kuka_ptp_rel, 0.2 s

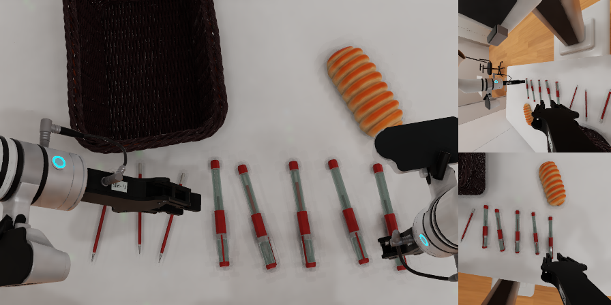R joints 31 92 -122 -99 49 92 41, 263 -212 52, 0 0 -100, 19 -98 0, 26. L joints -37 -71 -48 -92 66 -49 158, 292 64 164, 1 -71 -70, -1 70 -71, 24. Camera 150 -2 848, 28 2 -96, 2 -100 -1

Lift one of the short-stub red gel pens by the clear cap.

R: GRIP(24.6)
L: PTP_REL {A1 0.06, A2 -0.17, A3 -0.01, A4 0.29, A5 0.03, A6 0.10, A7 0.07}
L: GRIP(23.0)
